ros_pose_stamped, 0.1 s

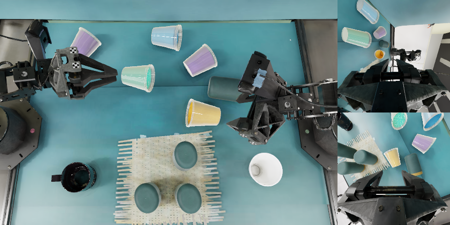R 26 -157 143, 14 48 -87, 90 -44 -9, 64. L 94 129 208, 26 -92 -28, 4 -28 96, 24. Camera -129 4 677, 28 0 -96, 0 -100 0
right_pose: {position: {x: 0.0259, y: -0.1568, z: 0.1426}, orientation: {x: -0.825, y: -0.503, z: -0.192, w: 0.172}}
right_gripper: {position: 0.0638}
left_pose: {position: {x: 0.0940, y: 0.1288, z: 0.2081}, orientation: {x: 0.795, y: 0.097, z: 0.093, w: 0.592}}
left_gripper: {position: 0.0240}

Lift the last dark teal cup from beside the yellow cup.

right_pose: {position: {x: 0.0474, y: -0.1972, z: 0.1143}, orientation: {x: -0.745, y: -0.572, z: -0.267, w: 0.215}}
right_gripper: {position: 0.0642}
left_pose: {position: {x: 0.0941, y: 0.1289, z: 0.2079}, orientation: {x: 0.795, y: 0.097, z: 0.093, w: 0.592}}
left_gripper: {position: 0.0250}
